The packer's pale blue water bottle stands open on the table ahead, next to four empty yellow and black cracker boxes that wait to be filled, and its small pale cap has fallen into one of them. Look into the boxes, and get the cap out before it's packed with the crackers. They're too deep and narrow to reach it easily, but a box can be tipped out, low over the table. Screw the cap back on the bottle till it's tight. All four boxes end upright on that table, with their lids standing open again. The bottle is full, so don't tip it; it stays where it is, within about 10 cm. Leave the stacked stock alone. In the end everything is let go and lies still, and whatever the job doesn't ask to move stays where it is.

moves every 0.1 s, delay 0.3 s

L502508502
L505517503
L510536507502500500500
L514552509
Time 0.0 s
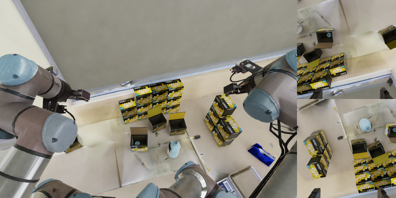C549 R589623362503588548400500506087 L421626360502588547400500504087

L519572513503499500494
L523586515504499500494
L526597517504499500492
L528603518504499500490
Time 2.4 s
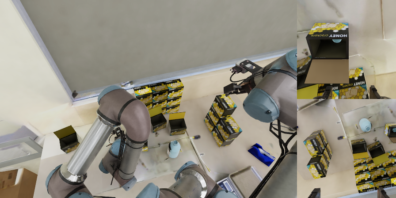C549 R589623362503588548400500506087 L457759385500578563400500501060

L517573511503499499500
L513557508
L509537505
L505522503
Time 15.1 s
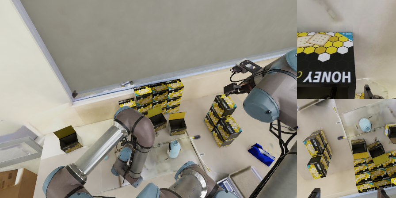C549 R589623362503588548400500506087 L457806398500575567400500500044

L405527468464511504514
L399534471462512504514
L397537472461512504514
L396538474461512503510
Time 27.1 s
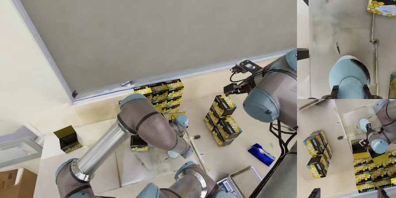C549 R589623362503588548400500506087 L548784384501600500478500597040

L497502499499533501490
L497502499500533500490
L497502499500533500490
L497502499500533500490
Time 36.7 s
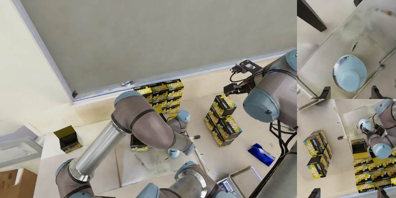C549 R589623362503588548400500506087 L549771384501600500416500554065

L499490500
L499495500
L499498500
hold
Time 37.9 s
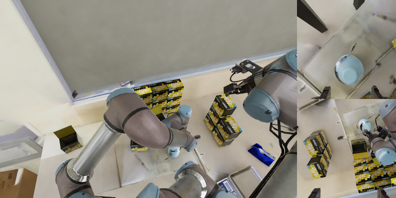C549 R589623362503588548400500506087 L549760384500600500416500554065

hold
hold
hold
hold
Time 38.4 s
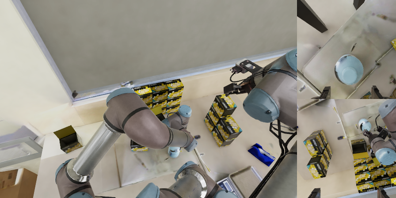C549 R589623362503588548400500506087 L549760384500600500416500554065

done
